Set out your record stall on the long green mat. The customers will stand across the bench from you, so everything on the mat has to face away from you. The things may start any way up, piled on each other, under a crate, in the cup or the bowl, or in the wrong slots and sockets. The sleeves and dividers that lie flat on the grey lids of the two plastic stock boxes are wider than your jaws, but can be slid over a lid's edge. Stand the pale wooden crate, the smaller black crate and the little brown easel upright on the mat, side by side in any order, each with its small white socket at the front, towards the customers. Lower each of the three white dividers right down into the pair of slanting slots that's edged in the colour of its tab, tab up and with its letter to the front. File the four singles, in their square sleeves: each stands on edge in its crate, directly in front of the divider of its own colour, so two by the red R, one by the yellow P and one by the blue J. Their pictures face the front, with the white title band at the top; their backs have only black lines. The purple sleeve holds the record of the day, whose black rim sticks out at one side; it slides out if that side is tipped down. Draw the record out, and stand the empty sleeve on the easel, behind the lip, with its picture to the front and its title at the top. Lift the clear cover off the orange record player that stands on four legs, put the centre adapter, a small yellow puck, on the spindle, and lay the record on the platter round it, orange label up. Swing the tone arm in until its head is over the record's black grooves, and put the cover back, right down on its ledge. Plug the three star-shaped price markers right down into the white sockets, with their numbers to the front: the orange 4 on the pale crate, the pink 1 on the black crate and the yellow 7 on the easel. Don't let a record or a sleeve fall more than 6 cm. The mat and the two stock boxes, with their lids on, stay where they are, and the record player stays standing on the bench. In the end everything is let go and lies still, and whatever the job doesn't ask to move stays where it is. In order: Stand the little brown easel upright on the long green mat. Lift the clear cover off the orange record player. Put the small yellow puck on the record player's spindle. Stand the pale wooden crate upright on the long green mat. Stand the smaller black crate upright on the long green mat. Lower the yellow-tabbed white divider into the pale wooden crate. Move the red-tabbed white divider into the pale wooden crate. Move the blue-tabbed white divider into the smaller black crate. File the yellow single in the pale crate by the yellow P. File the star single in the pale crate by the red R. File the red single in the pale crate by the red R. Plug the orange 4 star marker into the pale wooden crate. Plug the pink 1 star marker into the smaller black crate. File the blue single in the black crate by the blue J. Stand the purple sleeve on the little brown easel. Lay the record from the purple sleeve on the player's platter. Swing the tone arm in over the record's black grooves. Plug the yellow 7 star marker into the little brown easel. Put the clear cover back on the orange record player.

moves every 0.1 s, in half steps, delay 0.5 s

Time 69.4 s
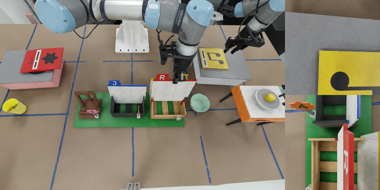C565 R542637330501598483498517598005 L638658399488599500401488502049

R498530496 L498530500
R498526496 L498520500
R498524496 L488512499
R498522496 L478506499
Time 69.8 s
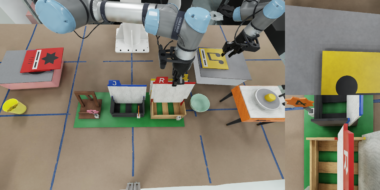C565 R542642329501599483498517599005 L639666399488599500401488502049

R496522496 L460504500
R496522496 L444502499
R496522496 L430500501
R496522496 L422500500
